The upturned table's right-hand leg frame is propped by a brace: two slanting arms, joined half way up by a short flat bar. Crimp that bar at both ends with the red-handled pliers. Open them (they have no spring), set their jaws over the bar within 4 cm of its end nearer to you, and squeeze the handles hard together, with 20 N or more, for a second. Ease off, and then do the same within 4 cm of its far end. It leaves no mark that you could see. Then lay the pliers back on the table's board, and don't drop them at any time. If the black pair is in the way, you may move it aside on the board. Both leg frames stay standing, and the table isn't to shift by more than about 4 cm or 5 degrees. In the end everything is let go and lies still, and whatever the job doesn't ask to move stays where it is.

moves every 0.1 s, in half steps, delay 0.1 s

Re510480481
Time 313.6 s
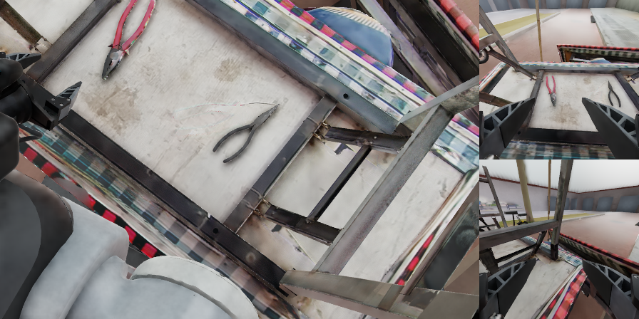C576 R581731267497526597600500503080e512678205 L424735346545560566582502442080e357663243

Re523458463
R497504494e533444459
R498504491e539440465
R498504491e544440474
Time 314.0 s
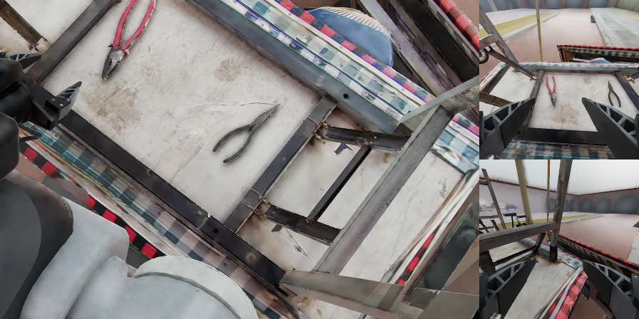C576 R581730268498523597600500502080e516671200 L424735346545560566582502442080e357663243

R499504493e548440484
R505504490e553434490
R506504489495500497500
R503508489
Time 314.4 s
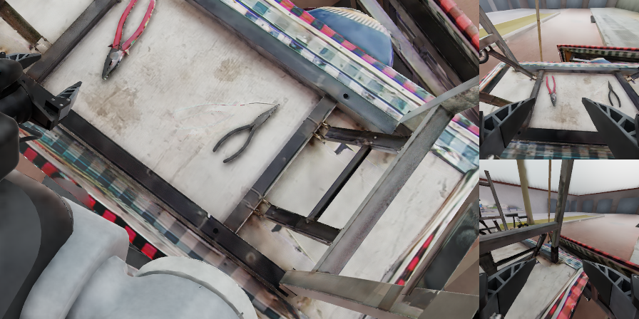C576 R580730269496524597600500504080e523663197 L424735346545560566582502442080e357663243

R502506493
R500504494
R502500496
hold
